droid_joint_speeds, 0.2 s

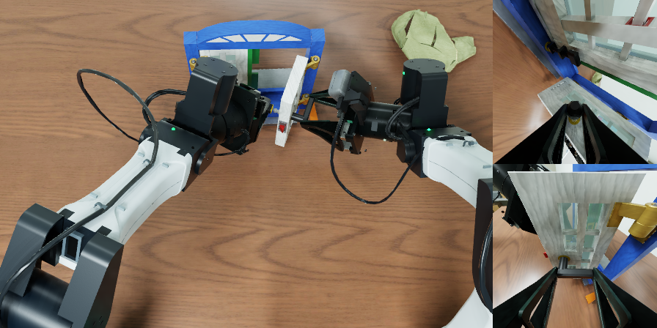R joints 5 109 55 12 -59 -38, 407 -73 136, 32 89 -34, 94 -33 2, 47. L joints -26 101 62 -2 16 -94, 412 11 139, 54 -54 -65, 65 -23 73, 19. Camera 34 36 901, 34 0 -94, 0 -100 0

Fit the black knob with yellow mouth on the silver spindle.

[0.00, 0.00, 0.00, 0.00, 0.00, 0.00, 0.97, 0.00, 0.01, 0.03, -0.03, 0.00, 0.00, 1.00]
